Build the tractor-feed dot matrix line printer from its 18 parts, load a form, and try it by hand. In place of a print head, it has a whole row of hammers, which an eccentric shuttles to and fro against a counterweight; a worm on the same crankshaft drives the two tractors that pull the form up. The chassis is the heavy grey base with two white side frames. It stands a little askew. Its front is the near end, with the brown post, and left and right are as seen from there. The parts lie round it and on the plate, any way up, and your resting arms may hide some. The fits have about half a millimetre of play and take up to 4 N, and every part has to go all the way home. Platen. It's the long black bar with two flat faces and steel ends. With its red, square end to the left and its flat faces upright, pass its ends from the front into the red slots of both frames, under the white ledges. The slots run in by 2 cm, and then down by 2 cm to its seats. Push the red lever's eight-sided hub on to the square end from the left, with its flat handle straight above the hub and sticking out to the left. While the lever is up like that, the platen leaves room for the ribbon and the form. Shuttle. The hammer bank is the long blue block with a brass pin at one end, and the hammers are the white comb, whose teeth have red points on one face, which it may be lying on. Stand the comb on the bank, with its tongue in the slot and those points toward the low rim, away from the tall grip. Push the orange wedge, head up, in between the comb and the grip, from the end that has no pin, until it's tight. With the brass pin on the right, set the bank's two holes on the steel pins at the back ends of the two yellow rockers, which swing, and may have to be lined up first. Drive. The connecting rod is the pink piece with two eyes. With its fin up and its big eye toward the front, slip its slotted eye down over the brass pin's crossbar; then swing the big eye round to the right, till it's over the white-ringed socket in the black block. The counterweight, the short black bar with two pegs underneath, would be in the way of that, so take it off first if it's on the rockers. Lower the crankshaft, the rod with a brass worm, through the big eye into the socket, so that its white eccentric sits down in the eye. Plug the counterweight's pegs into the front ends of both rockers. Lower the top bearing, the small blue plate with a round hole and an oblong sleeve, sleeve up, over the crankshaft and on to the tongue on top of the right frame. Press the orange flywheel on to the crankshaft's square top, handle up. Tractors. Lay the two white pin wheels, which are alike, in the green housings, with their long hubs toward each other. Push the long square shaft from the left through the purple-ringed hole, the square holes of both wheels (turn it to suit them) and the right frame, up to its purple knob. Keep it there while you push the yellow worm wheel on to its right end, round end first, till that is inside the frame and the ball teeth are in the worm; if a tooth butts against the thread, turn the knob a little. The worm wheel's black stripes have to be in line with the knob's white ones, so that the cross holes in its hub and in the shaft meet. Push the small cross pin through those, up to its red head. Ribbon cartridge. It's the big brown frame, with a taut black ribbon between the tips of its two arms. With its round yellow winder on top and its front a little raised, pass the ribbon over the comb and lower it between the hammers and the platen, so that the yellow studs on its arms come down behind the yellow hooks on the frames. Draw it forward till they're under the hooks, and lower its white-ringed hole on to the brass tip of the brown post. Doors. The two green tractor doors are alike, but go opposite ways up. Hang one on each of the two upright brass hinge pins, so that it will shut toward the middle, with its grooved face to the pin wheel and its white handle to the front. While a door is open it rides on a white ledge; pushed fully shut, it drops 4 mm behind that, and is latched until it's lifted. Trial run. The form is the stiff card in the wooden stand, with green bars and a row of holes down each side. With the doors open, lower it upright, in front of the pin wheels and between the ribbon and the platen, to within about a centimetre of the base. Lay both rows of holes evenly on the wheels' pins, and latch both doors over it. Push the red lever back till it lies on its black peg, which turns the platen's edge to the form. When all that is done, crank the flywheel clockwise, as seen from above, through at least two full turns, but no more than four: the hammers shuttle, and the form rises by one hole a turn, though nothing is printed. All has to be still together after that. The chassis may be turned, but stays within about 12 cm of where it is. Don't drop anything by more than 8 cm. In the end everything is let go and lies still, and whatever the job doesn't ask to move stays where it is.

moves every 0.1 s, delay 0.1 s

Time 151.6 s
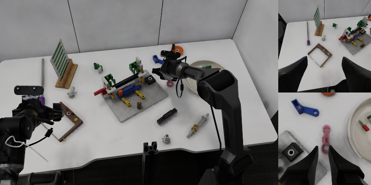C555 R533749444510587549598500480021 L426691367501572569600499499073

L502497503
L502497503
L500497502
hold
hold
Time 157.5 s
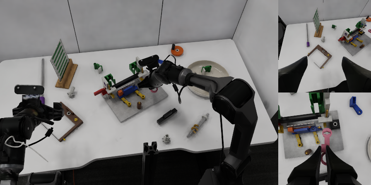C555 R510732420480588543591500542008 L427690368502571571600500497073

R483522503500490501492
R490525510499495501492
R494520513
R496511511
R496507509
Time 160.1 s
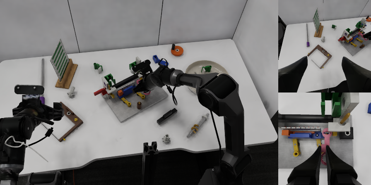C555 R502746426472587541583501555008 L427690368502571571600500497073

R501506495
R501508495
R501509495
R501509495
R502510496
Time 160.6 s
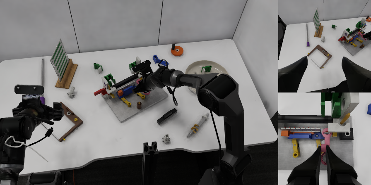C555 R502746426471586542583501555008 L427690368502571571600500497073

R504511497
R504510496
R504508496
R504507496
R503506496
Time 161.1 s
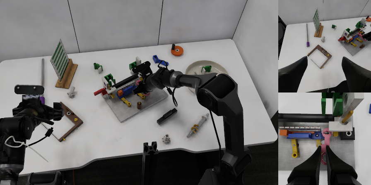C555 R502747426471586541583501556008 L427690368502571571600500497073

R503506496
R503506496
R503506497
R503505497
R503505497
R503505497
R503504498
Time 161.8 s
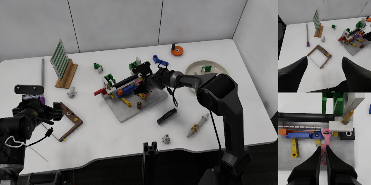C555 R502748426471586542583501556008 L427690368502571571600500497073

R503504498
R502503498
R502503498
hold
hold
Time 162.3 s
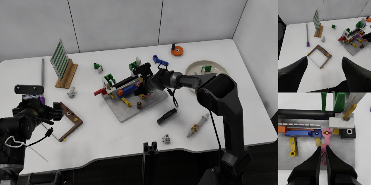C555 R503749425472587541583500556008 L427690368502571571600500497073

hold
R499502500
R497504500
R496507500
R497506500
R497503500
R498500500
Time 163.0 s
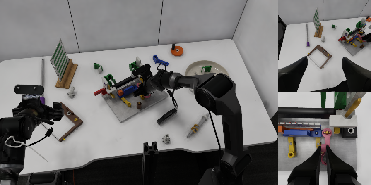C555 R503751425472587541583501556008 L427690368502571571600500497073

R498500500
R497499500
R497499500
R498499500
R498499500
R498499500
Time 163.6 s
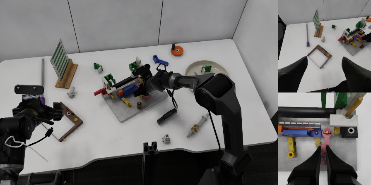C555 R502751425472587541583500556008 L427690368502571571600500497073

R498499500
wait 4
R501499502500498500492
R503499503500497500492
R504499504500495500492
R504498503500494500492
R503498503500493500492
R503498503500493500492
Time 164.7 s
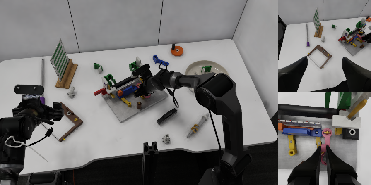C555 R502751425471587539580500560008 L427690368502571571600500497073

R503498503500493500492
R503498503500493499492
R503498503500493499492
R504499503499493499492
R504499503499493500492
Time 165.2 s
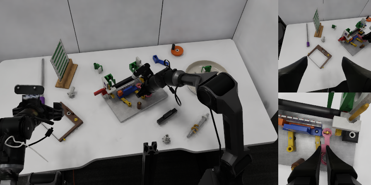C555 R503751426467588535572499569008 L427690368502571571600500497073

R503499503499493500492
R503499503499492500492
R503498503499492499492
R503498503499491499492
R503499503499491500492
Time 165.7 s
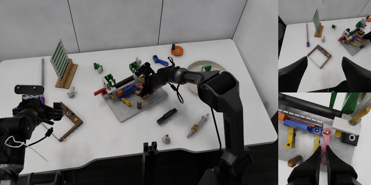C555 R504751426464588531564499577008 L427690368502571571600500497073

R503499504499490500492
R503499504499490500492
R503498504499489500492
R504499504500489500492
R504499504500488500492
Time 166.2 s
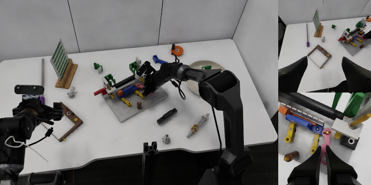C555 R505751427461588526554500584008 L427690368502571571600500497073

R503499504500488501492
R503499504499488501492
R503499504499488501492
R503498504499488500492
R503498504500488500492
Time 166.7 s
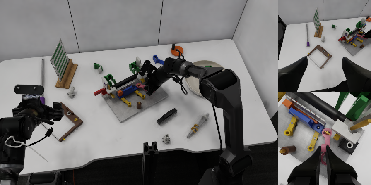C555 R506751428457588519539499592008 L427690368502571571600500497073

R503498505500488500492
R503499505500488501492
R502499505499488501492
R502498505499487501492
R502499505500487501492
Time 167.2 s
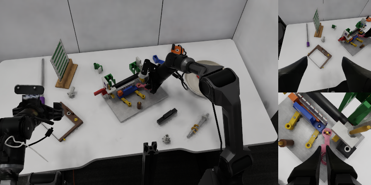C555 R507751430455589510521499598008 L427690368502571571600500497073

R503499505500488501492
R502499505500488501492
R502499505500488501492
R502499503499492501492
R501499502500496501492
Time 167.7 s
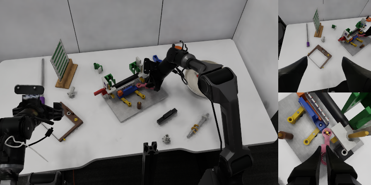C555 R507751431454589503505499600008 L427690368502571571600500497073

R501499502
R501499501
R501499501
R501499501
R501499501
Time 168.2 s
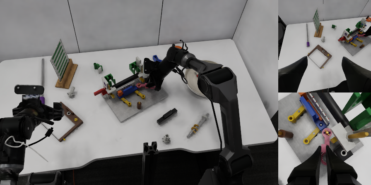C555 R507751431453588502502499600008 L427690368502571571600500497073

hold
hold
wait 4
R500500500
R500500500500500500514
R500500500500500500509
